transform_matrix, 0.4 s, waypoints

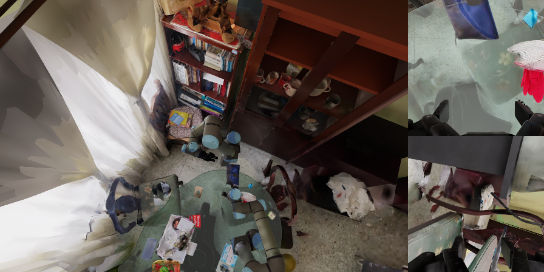R 171 -302 12, -84 40 -37, -43 -9 90, 55. L 136 62 186, 0 0 -100, -85 53 0, 88. Camera 366 152 2058, -6 -32 -94, -98 19 0
right matrix: -0.326 -0.433 -0.840 0.171 -0.913 -0.085 0.399 -0.302 -0.244 0.897 -0.368 0.012; gripper: 0.055
left matrix: -0.529 -0.849 -0.003 0.136 -0.849 0.529 -0.002 0.062 0.003 0.001 -1.000 0.186; gripper: 0.088

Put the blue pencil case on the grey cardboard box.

right matrix: -0.510 -0.122 -0.851 0.093 -0.860 0.070 0.506 -0.230 -0.002 0.990 -0.140 0.018
left matrix: -0.529 -0.849 -0.002 0.136 -0.849 0.529 0.000 0.062 0.001 0.002 -1.000 0.186
